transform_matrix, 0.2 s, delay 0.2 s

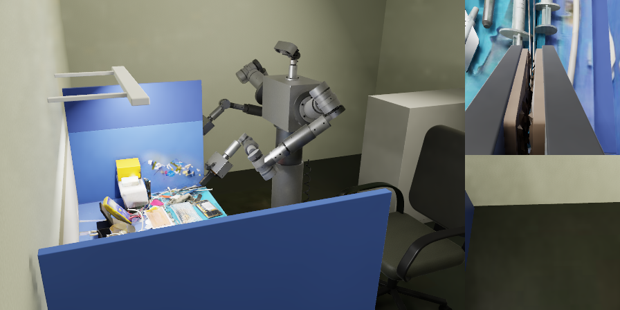R 366 -443 120, 78 0 -63, -2 -100 -2, 78. L 402 -31 25, 72 5 -69, 7 -100 0, 1. Camera 896 1738 838, -32 -88 -34, -94 34 0
right matrix: 0.628 -0.016 0.778 0.366 -0.028 -1.000 0.002 -0.443 0.778 -0.023 -0.628 0.120; gripper: 0.078
left matrix: 0.692 0.066 0.719 0.402 0.045 -0.998 0.049 -0.031 0.720 -0.002 -0.694 0.025; gripper: 0.001

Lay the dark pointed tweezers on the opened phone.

right matrix: 0.628 -0.017 0.778 0.366 -0.028 -1.000 0.001 -0.443 0.778 -0.023 -0.628 0.120
left matrix: 0.739 0.074 0.669 0.385 0.055 -0.997 0.050 -0.031 0.671 0.000 -0.741 0.035; gripper: 0.000
